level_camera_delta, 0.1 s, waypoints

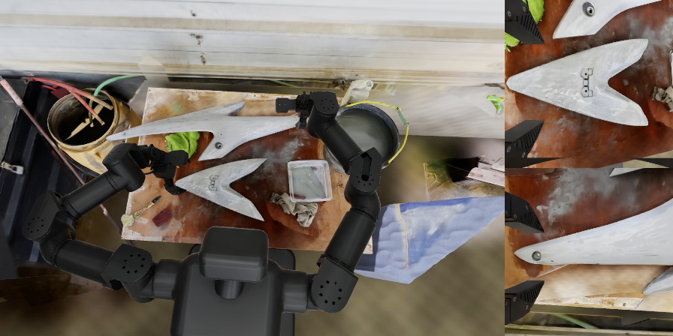R 199 1159 587, -5 97 22, -2 -23 97, 74. L -248 1162 315, 37 93 -3, -7 0 -100, 108. Camera 1273, 1 96 29, 100 -1 0

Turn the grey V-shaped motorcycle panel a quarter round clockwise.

R501495501500500500501 L499499500500499500500
